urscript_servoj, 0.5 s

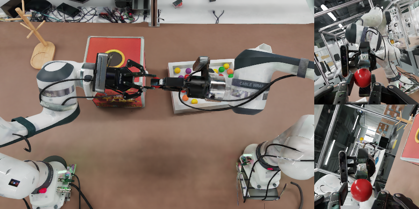R joints 47 -31 13 -150 145 141 -74, 230 -3 478, 17 99 0, 34 -6 -94, 51. L joints -24 -23 -22 -146 -116 114 147, 236 3 477, -18 -98 0, -92 17 -34, 33. Camera -73 23 1027, 38 -5 -92, -9 -100 2
servoj([0.8260, -0.5381, 0.2232, -2.6193, 2.5323, 2.4584, -1.2978]) # right
rq_move(102) # right
servoj([-0.4265, -0.4085, -0.3754, -2.5399, -2.0171, 1.9824, 2.5657]) # left
rq_move(155) # left

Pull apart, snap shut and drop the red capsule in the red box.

servoj([0.8322, -0.6352, 0.1716, -2.7020, 2.4410, 2.4524, -1.2422]) # right
rq_move(104) # right
servoj([-0.4261, -0.4400, -0.3330, -2.5601, -1.9631, 1.9687, 2.5289]) # left
rq_move(255) # left
